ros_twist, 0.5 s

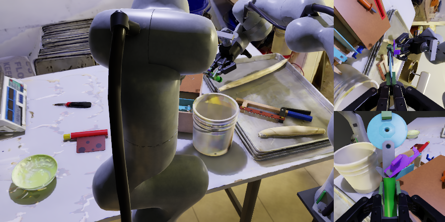R 589 -97 179, -53 78 -33, 84 54 -7, 25. L 524 17 284, 38 -68 -63, 38 -51 78, 4. Camera -482 407 966, 74 -22 -64, -29 -96 -1

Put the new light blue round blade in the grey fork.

right_twist: {linear: {x: 0.000, y: 0.000, z: 0.000}, angular: {x: 0.00, y: 0.00, z: 0.00}}
right_gripper: {position: 0.000}
left_twist: {linear: {x: 0.017, y: -0.032, z: -0.029}, angular: {x: 0.00, y: 0.00, z: 0.00}}
left_gripper: {position: 0.000}
